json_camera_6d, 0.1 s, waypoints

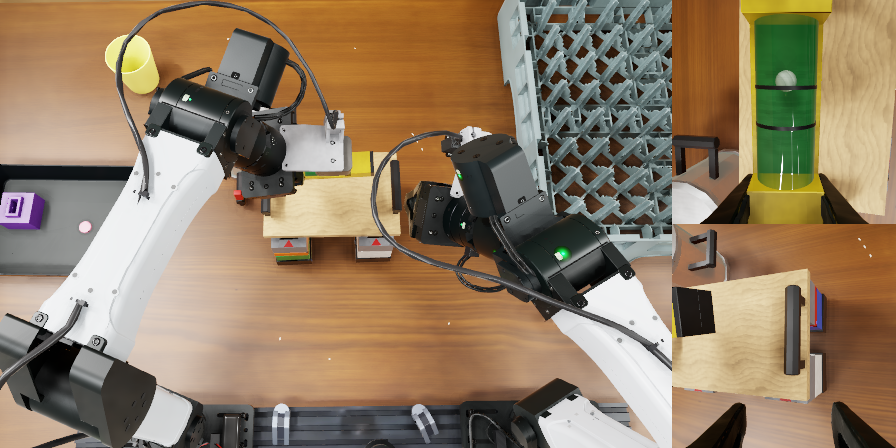R 113 -26 713, -34 -22 91, 93 9 37, 44. L -53 -74 740, 33 10 94, 5 99 -12, 28. Camera 898, -1 -30 -95
{"right": {"position": [0.113, -0.026, 0.713], "rotation": [0.161, -0.971, -0.176, 0.927, 0.088, 0.366], "gripper": 0.044}, "left": {"position": [-0.053, -0.074, 0.740], "rotation": [0.944, -0.084, -0.318, 0.048, 0.992, -0.120], "gripper": 0.028}}

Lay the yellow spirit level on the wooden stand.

{"right": {"position": [0.113, -0.026, 0.713], "rotation": [0.162, -0.971, -0.175, 0.928, 0.090, 0.361], "gripper": 0.044}, "left": {"position": [-0.050, -0.057, 0.793], "rotation": [0.964, -0.091, -0.248, 0.013, 0.954, -0.300], "gripper": 0.018}}
